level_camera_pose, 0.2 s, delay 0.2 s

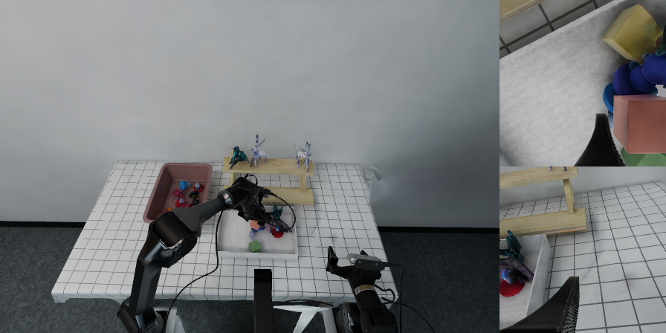R 316 734 278, 3 38 92, 99 11 -8, 100. L 30 802 422, 16 99 3, 86 -12 -49, 56. Camera 882, 1 76 66, 100 -1 0
R579684319503538592599511492100 L508700356516599503586488451056

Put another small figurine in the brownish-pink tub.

L508701356517599504586487451000
